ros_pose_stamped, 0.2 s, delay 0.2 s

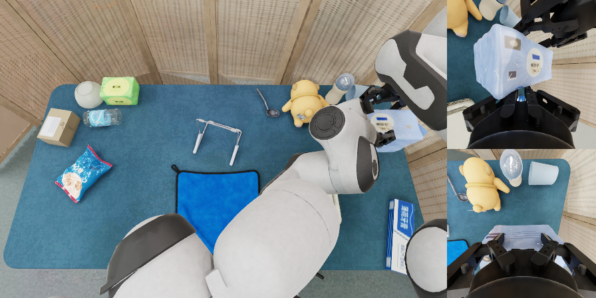R 665 -412 207, -11 -2 -99, 10 -100 1, 85. L 550 -391 207, 22 -69 -69, 7 -69 72, 13. Camera 246 8 849, 35 4 -94, 12 -99 0
right_pose: {position: {x: 0.6650, y: -0.4118, z: 0.2066}, orientation: {x: 0.997, y: 0.048, z: -0.054, w: 0.008}}
right_gripper: {position: 0.0849}
left_pose: {position: {x: 0.5502, y: -0.3910, z: 0.2066}, orientation: {x: 0.915, y: 0.073, z: 0.088, w: 0.386}}
left_gripper: {position: 0.0129}

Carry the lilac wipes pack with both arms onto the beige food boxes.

right_pose: {position: {x: 0.6098, y: -0.3954, z: 0.2041}, orientation: {x: 0.991, y: -0.111, z: -0.069, w: -0.007}}
right_gripper: {position: 0.0850}
left_pose: {position: {x: 0.5325, y: -0.3438, z: 0.2123}, orientation: {x: 0.912, y: -0.067, z: 0.036, w: 0.402}}
left_gripper: {position: 0.0127}
